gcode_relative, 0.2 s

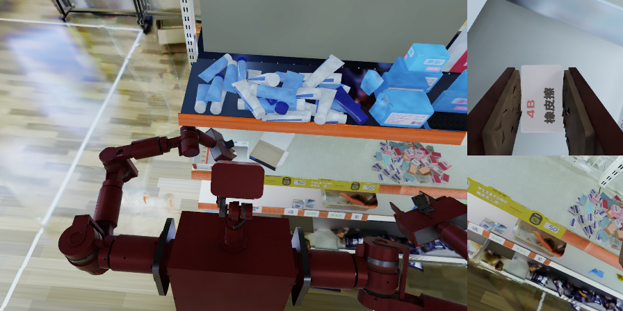R 180 -479 337, 77 1 -64, 31 -88 36, 74. L 496 31 46, 24 -55 -80, -91 -41 1, 18. Camera -167 -1 1029, 55 2 -83, 7 -100 2

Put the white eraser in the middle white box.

T2 G91 G1 X-0.7 Y-3.9 Z-10.4 A2.6 B1.0 C2.2 S5.0
